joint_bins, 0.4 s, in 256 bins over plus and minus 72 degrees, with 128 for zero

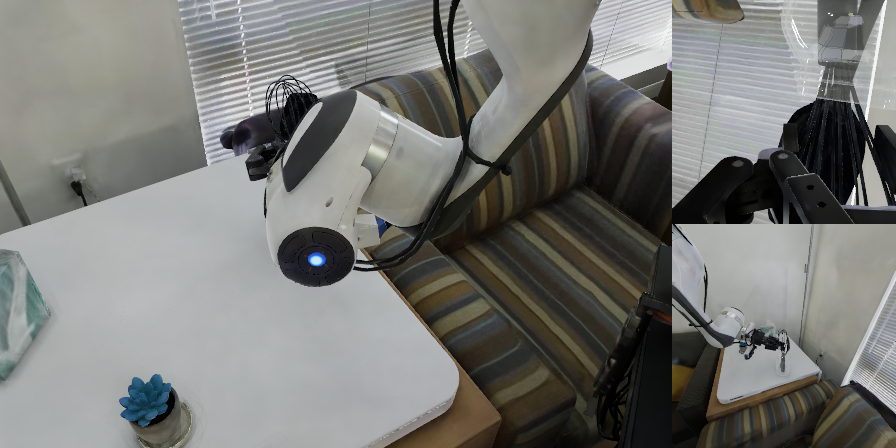R joints 7 43 1 -106 -103 118 138, 710 -102 194, 52 -80 -30, 81 57 -13, 47. Camera 352 489 683, 33 -65 -69, -89 -45 0

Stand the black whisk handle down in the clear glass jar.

128 128 128 129 129 127 127 20
